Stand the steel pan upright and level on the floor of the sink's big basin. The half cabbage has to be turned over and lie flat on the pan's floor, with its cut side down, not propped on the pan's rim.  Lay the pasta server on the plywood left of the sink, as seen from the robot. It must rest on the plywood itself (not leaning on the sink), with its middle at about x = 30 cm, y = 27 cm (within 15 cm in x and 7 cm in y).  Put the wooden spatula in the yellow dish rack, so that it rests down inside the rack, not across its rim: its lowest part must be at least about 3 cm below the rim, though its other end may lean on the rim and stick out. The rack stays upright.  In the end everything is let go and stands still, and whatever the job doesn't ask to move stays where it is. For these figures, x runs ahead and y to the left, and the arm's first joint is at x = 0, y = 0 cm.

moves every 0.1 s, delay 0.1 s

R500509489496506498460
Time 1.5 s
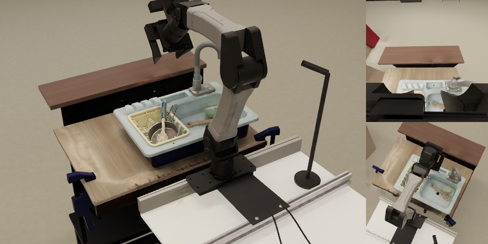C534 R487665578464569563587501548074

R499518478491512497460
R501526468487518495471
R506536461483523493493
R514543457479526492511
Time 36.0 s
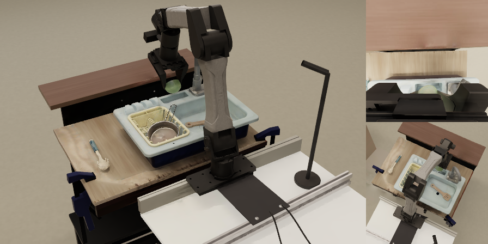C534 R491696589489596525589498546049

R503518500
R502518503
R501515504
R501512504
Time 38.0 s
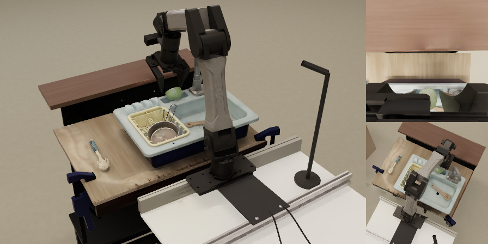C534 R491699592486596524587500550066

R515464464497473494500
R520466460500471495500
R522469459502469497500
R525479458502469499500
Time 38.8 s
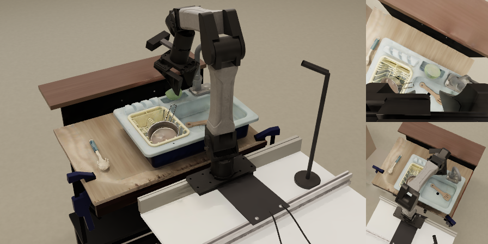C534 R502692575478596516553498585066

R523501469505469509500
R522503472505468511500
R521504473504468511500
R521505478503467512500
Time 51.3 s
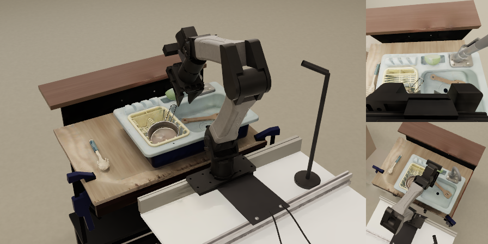C534 R500695562474584547590503544037

R494488496497538496500
R495490495496538496500
R496494492495538495500
R498495490495537495500
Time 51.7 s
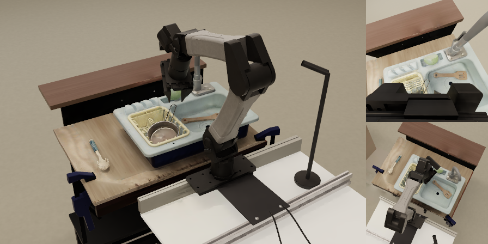C534 R494691561488585551599505515037

R498494490495537495500
R503496493497528495500
R503498495497526495500
R503501496497525494500
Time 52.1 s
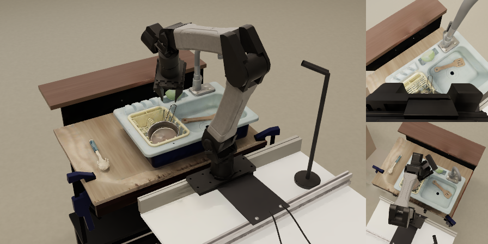C534 R491689558502587549599505487037

R503501498498520494500
R504504501499513495500
R509505503499508495500
R509507505499505494500
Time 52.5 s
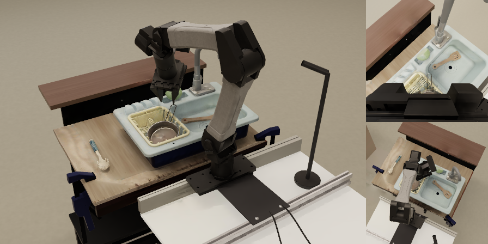C534 R489690557510588547596504472037

R508509505499503494500
R508512506499503494500
R509513507499503494500
R508512507499503494500
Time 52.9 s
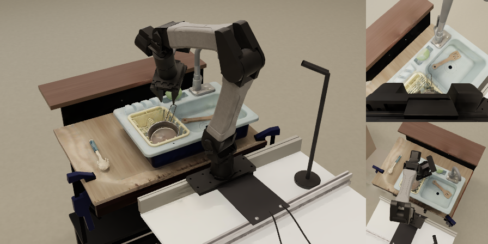C534 R490690557511588547596504471037

R507510507500502495500
R505508507500502495500
R505507507501502495500
R505507507500502495500
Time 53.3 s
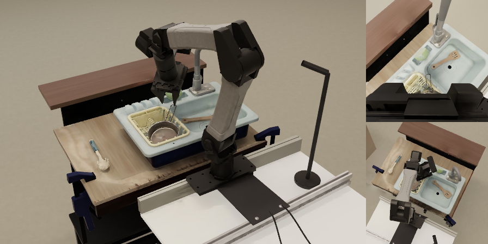C534 R490692557512588546595503470037

R505507507500502495500
R504505506500501496500
R503502504
R501499502
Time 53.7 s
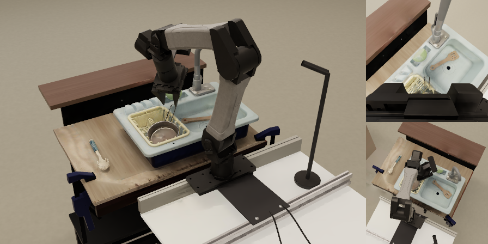C534 R491693558515588545595499469037

hold
hold
hold
hold
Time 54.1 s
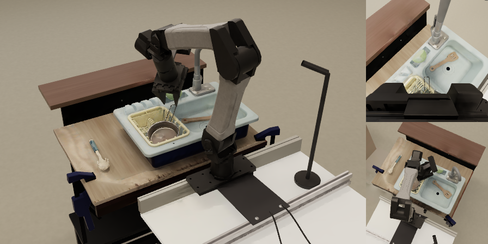C534 R492693559516587546595499469037

R499508506501498501500
R498514512502497501500
R497519514502496501500
R497515510501496501500
R496512508501496501500
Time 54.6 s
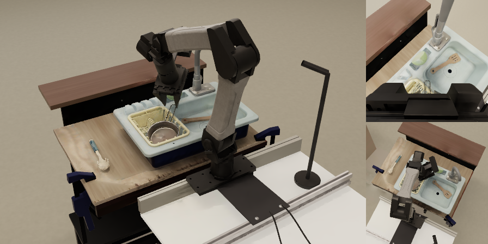C534 R492697562516587547595499469037

R497510507500496502500
R499512505499497501500
R500513503498497501500
R498513501498497501500
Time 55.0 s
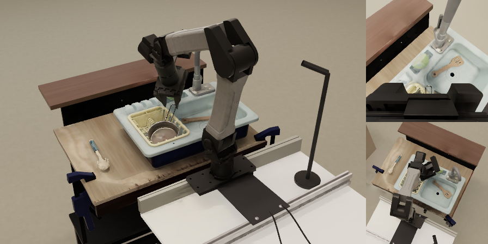C534 R492699565515586549596500471037

R497510500498497501500
R499509497497498501500
R501508494496499500500
R502507493496499500500
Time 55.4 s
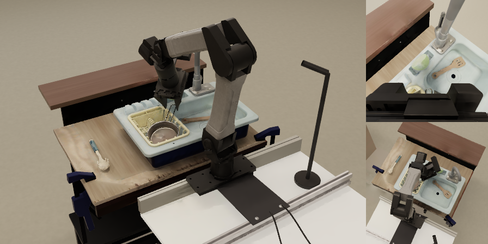C534 R493701566515586549596499471037

R501506493496499500500
R500506493496498500500
R500506493496498501500
R500506493496498501500
R500505493496498501500
R499504494497499501500
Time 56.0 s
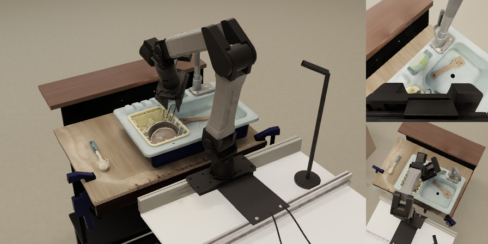C534 R493702565516586548596499471037

R499503495
R499502497
R500501498
hold
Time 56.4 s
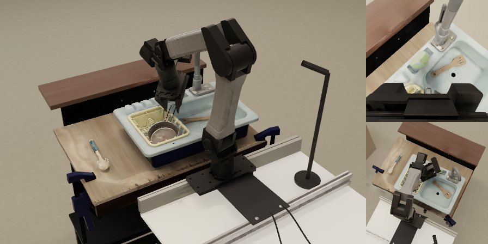C534 R493703564514587547596499472037

hold
hold
R501500499500500499463
R501500499500500499463
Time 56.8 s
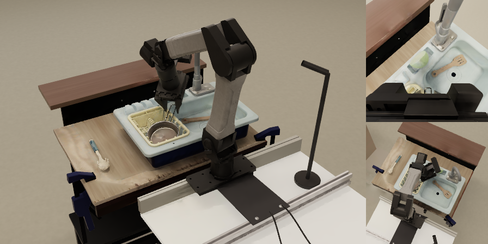C534 R492703564514587547596500472031

R503500498499500498476
R506501496499500497484
R506501496499500497484
R506501496499500497484
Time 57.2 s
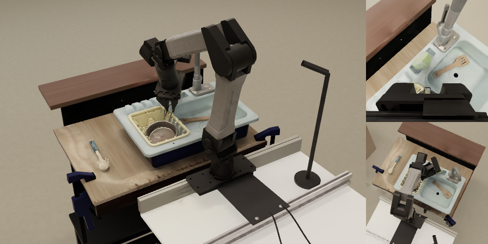C534 R491703565512587548596502472017

R506501496499500497490
R506501496499500497490
R506501496499500497490
R505501497499500497490
R505500497
R505500497
R505500497
R505500498
R504500498
R504500498
R504500498
R504501498
R504501498
R504501498
R503489497497502499490
R503478496496503499490
R503464496495505500490
R494454500496506505490
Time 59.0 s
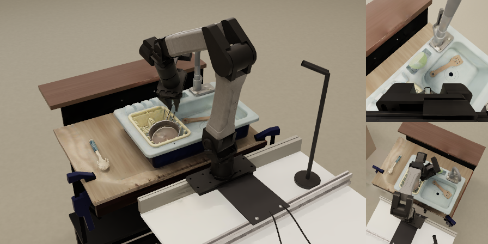C534 R494700563518587545596495471017

R499459503496511510490
R505468505496515514490
R509481510498520519490
R507486512500522523490
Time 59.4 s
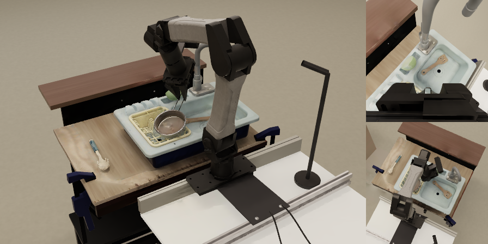C534 R503691561528589535591487460017

R501488519504523527490
R498490525508523529490
R497494528510524529490
R498496530511524529490
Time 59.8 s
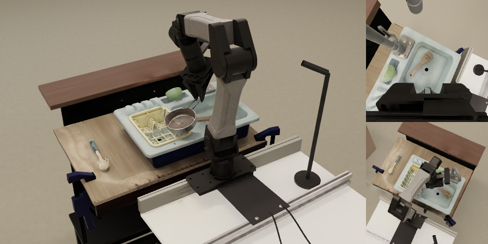C534 R515690559529594520579488440017

R500498532512524528490
R503498536514524526490
R508499538514523522490
R513500541515521519490
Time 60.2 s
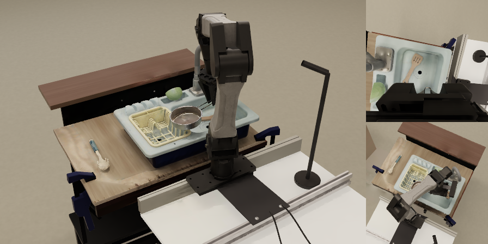C534 R525692557522597508561492421017

R509500543516517515490
R513506544514513510490
R517511545512509505490
R523514547512509502490
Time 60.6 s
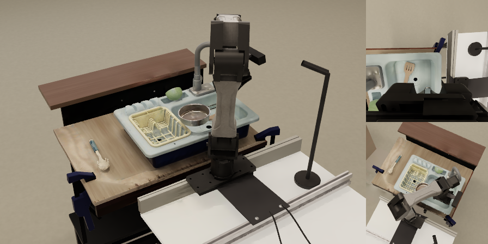C534 R533694557520598500545491411017

R518523549516507502490
R512530553520505502490
R506527554522503502490
R502526553523502502490
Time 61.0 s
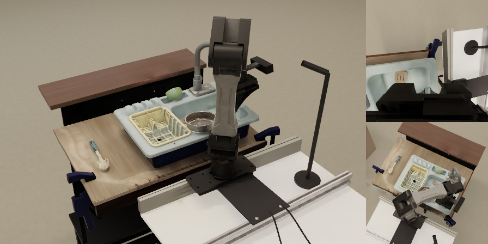C534 R539702555520598491539484409017

R500524552523501502490
R500525550522501503490
R500519550522501503490
R500519548520501503490
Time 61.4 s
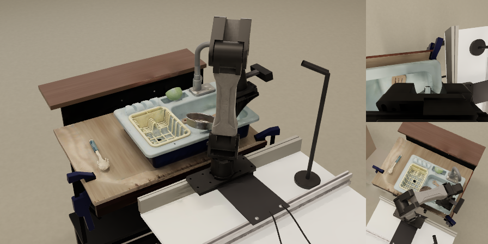C534 R539708556520598493539485409016

R500516546520501502490
R500516546520501502490
R500515545519502502490
R500514544519502502490
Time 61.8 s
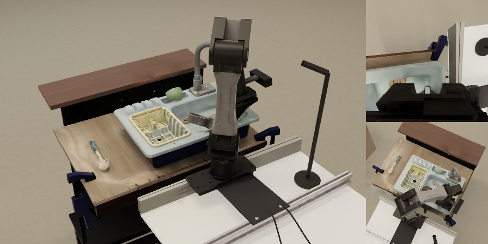C534 R538712556520598494539487409016

R501511544518502502490
R500509540517501502490
R500509537516501502490
R500509537516502502490
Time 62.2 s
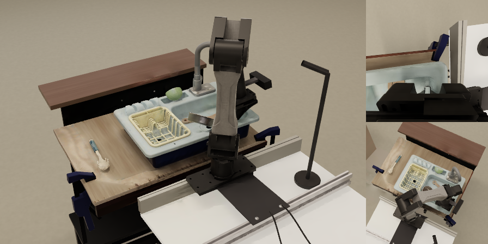C534 R538714556519598494539487409016

R500509537516502502490
R500509537516501502490
R500509537516501502490
R499509537516501502490
R500508537516502502490
R500509537516502502490
R499509537516501502490
R500509537516501502490
R500508537516502502490
R500509537516502502490
R500509537516501502490
R500509537516501502490
R500509537516502502490
R500500500500500500490
hold
R500501502
R500501504
R500501506
R500501507503500501490
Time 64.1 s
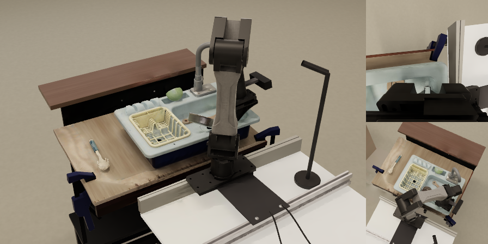C534 R539713555520598492539485409016

R499501508503500501490
R499500511505500500490
R498498514506501500490
R498496518508501499490
R498493523510501499490
R500490528514501498490
R500487534517501497490
R501483541522501496490
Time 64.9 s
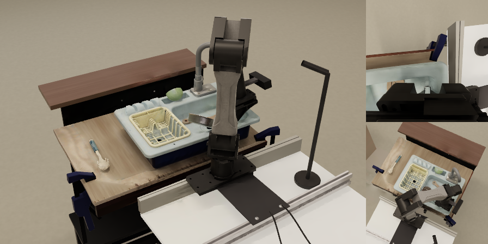C534 R539713555521597492540484410016

R501480548527501495490
R502478554533501494490
R501477557536501494490
R502479559539500494490
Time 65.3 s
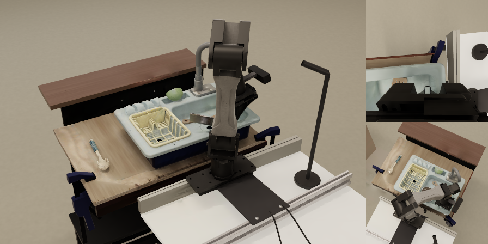C534 R540710557528596501541489410016

R502478561541499494490
R502479560540499494490
R501477558539498493490
R501479554536499493490
